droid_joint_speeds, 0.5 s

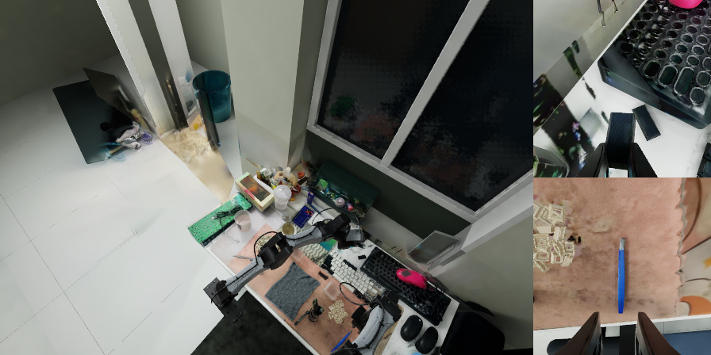R joints -2 109 88 -80 -1 3, 307 -239 106, -19 3 -98, -9 -100 -1, 24. L joints -16 147 124 -18 29 26, 608 -34 83, 49 -66 -57, -81 -58 -4, 15. Camera -39 -81 1301, 41 42 -81, 71 -70 0

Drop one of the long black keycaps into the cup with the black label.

[0.00, 0.00, 0.00, 0.00, 0.00, 0.00, 0.75, 0.01, -0.58, -0.56, -0.10, -0.30, -0.25, 1.00]
